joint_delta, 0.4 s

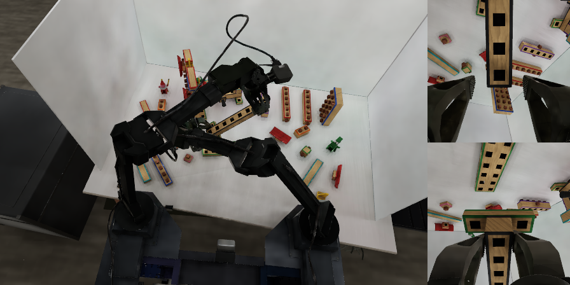R joints 65 44 -33 -41 108 -46, 302 67 205, 39 -66 -65, 91 39 15, 31. L joints -47 13 -18 1 74 21, 343 -77 333, 25 -24 -94, 91 38 14, 55. Camera -197 31 996, 50 3 -87, 7 -100 1

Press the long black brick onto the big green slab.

R500500500500500500469 L507499518500479505501
